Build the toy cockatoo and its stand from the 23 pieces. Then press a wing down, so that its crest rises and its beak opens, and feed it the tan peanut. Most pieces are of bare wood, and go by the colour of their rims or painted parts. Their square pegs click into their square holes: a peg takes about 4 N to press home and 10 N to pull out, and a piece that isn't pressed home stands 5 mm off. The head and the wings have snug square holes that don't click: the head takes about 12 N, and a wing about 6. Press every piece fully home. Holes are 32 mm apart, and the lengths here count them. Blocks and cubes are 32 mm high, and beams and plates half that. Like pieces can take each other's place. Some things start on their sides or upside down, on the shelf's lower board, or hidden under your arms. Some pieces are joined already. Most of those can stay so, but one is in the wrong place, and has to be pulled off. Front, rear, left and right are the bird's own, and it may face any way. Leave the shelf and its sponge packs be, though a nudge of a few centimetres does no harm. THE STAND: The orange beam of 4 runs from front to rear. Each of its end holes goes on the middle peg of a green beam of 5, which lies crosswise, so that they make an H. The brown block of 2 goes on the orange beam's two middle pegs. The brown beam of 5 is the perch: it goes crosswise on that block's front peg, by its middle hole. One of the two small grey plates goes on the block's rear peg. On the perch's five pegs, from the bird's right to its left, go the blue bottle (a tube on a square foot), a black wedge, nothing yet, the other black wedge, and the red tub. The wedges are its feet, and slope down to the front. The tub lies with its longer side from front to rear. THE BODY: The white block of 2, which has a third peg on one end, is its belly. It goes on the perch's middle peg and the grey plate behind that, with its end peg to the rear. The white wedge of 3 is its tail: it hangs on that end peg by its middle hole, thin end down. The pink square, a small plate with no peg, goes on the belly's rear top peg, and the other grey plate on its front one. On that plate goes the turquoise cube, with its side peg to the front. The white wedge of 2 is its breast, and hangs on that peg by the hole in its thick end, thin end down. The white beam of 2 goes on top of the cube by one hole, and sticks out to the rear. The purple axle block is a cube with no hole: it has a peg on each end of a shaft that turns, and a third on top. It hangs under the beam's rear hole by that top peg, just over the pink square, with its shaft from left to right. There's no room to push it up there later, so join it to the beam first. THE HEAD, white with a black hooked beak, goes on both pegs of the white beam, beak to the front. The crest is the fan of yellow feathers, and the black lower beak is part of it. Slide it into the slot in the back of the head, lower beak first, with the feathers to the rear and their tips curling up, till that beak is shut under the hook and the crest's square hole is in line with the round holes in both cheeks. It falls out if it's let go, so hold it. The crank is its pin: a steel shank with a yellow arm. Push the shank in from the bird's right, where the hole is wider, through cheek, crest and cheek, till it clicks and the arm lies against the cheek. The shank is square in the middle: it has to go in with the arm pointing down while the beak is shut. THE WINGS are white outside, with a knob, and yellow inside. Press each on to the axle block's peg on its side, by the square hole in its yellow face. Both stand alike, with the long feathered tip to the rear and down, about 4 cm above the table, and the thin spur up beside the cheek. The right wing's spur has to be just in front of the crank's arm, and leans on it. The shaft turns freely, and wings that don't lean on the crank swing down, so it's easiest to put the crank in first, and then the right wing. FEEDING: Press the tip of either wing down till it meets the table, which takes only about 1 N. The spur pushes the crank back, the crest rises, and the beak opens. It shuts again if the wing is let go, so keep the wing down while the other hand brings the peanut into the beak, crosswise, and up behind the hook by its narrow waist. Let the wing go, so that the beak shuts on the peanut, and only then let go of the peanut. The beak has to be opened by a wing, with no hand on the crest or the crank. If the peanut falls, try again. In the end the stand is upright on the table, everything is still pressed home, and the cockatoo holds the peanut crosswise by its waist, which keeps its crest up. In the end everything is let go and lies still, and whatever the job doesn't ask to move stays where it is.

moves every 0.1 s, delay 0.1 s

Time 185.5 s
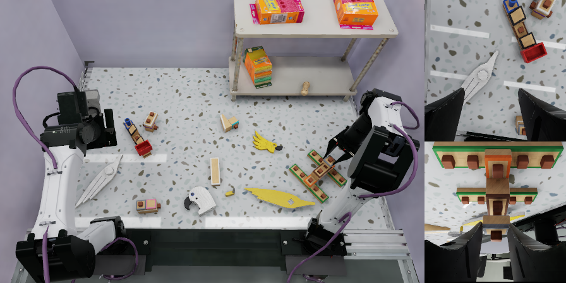C560 R598717358480596482564499424030 L418689361490579560599503513070

L502490507505501499500
R500501499 L502490507505501499500
R501503498 L502490507505501499500
R501505498 L502490507505501499500
R500507498 L502490507505501499500
R500509498 L502490507505501499500
R500511497 L502491506504501499500
R499511496 L501492505504501500500
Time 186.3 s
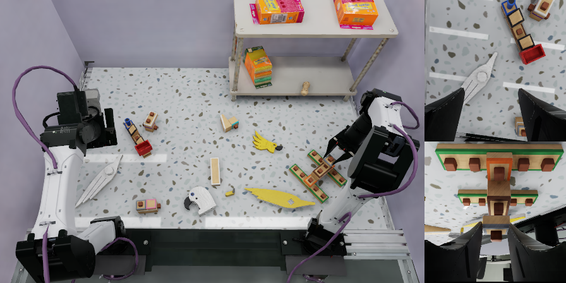C560 R598718359481597484564500424031 L418689362491578562599502512070

R499509496 L501493503
R499508496 L500495502
R499507495 L500496501
R498507495 L500497501
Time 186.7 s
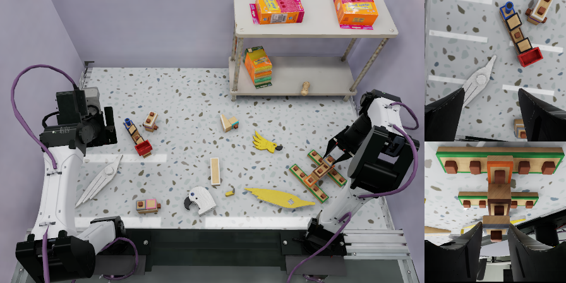C560 R598718359481597484564500424031 L418688363491577563599501512070

R498507495 L500497501
R498507495 L500497500
R498507494 L500497500
R498507494 L500497500
R498507494 L500497500
R498506494 L500497500
R498506495 L500497500
R499505495 L500497500
R499504497 L500498500
R499504497
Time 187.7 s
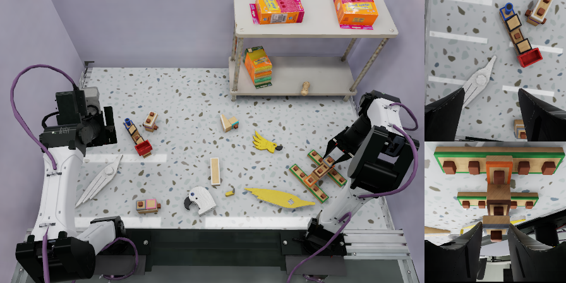C560 R598719359481597484564500424031 L418687363491576564599501512070

R499504497
R499504497
R499504497
R499504497
R500504497
R500503498
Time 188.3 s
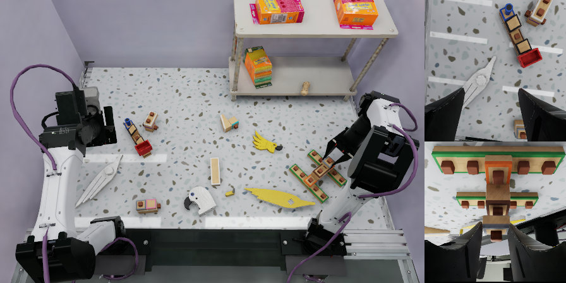C560 R598720358481597483564499424031 L418687363491576564599501512070

hold
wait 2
R500504499498500501490
R500506498497500501490
R500507498496499502490
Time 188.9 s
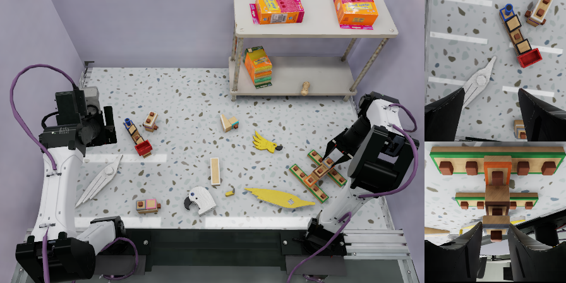C560 R598720358480596482564499423031 L418687363491576564599501512070

R500506498497499501490
R500505500
R499503500499500501490
hold
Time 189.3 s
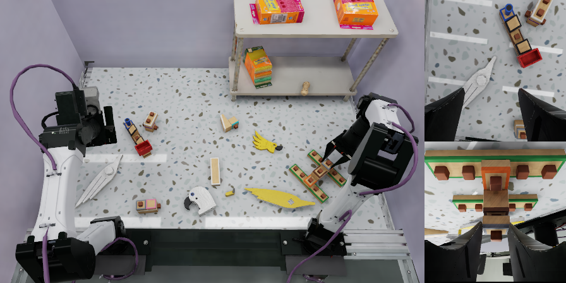C560 R597722357479596479565498424031 L418687363491576564599501512070

hold
hold
hold
hold
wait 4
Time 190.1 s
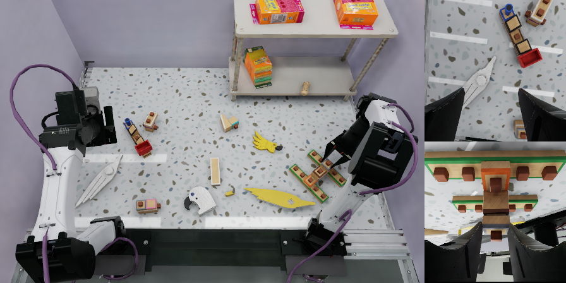C560 R597723357479595479565497424031 L418687363491576564599502512070

hold
R501505501501500500490
R503510502503501499490
R505513503502500500490
R507515505
R507516505500499497490
R507517505498499495490
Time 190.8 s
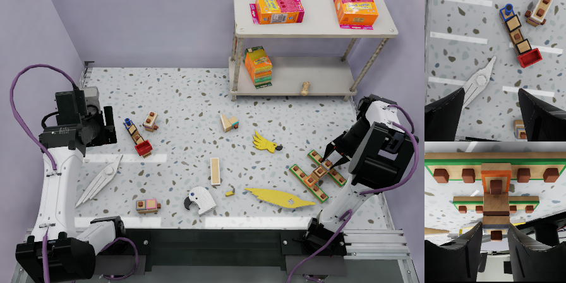C560 R597724357477595479564499423030 L418687363491576564599502512070

R507516504500499494490
R507516503502500493490
R508516503503500495490
R509516503504500496490
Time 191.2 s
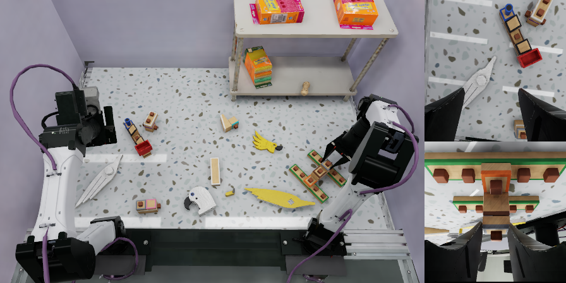C560 R597724357477595479564499423030 L418687363491576564599502512070

R506506502502500498490
R500497501501500499490
R500496500
R500496500
R501497500
R501497501
R501497501
R501497501
R501497501
R501497501
R501497501
R501497500
R501497500
R501497500
R501497500
R501497500
R501497500
R501497500
R501498500
R501498500
R501498500
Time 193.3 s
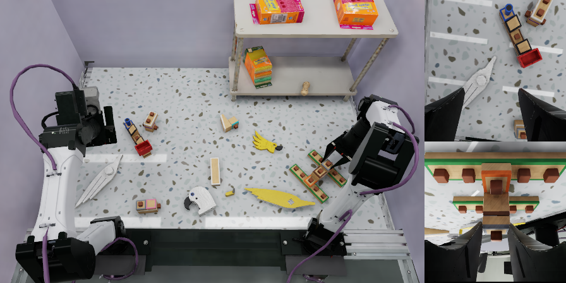C560 R598724357477595480564499423031 L418687363491576564599502512070

R500498501
R500498501
R500498501
R501498500
R501498500
R500498501
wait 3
R496489497
R491480493500500501490
R487469488
R483460482
R481455478497500503490
